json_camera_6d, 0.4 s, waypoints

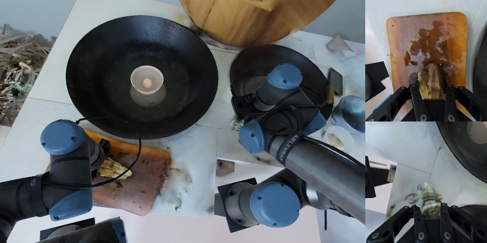R 240 3 775, -12 39 91, -20 -91 36, 43. L -286 154 666, -13 39 91, 34 -84 41, 58. Camera 744, 13 -39 -91
{"right": {"position": [0.240, 0.003, 0.775], "rotation": [-0.971, 0.141, -0.194, -0.204, -0.909, 0.363], "gripper": 0.043}, "left": {"position": [-0.286, 0.154, 0.666], "rotation": [-0.929, -0.369, 0.019, 0.344, -0.845, 0.410], "gripper": 0.058}}

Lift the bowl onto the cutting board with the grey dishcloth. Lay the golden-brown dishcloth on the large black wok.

{"right": {"position": [0.240, 0.003, 0.775], "rotation": [-0.971, 0.142, -0.194, -0.205, -0.909, 0.363], "gripper": 0.003}, "left": {"position": [-0.287, 0.155, 0.667], "rotation": [-0.929, -0.369, 0.019, 0.344, -0.845, 0.410], "gripper": 0.018}}
